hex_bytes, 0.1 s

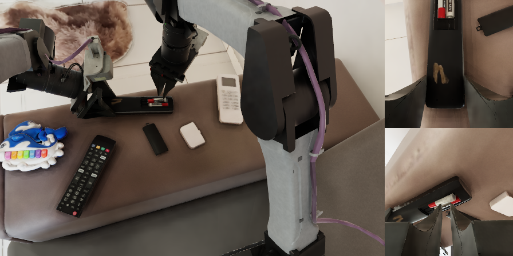R 12 531 367, 0 100 3, 89 2 -45, 10. L -106 559 337, 87 49 11, 13 0 -99, 46. Camera 578, 13 88 45, 99 -15 0

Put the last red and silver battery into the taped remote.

7FC8068177F57F77FFE43800800800800800800A74
